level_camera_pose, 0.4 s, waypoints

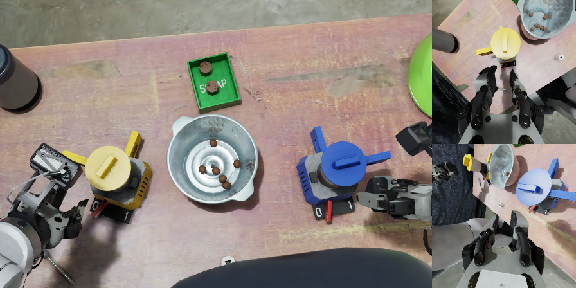R 245 839 100, -75 64 17, 65 68 34, 26. L -235 853 95, 25 84 48, 86 4 -50, 24. Camera 1082, 0 98 22, 100 0 0
R561710275425564517565568534026 L441713274525584548586504450024

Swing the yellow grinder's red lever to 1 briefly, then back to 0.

R559721269442571540581547535024 L439726269529575560588503453024
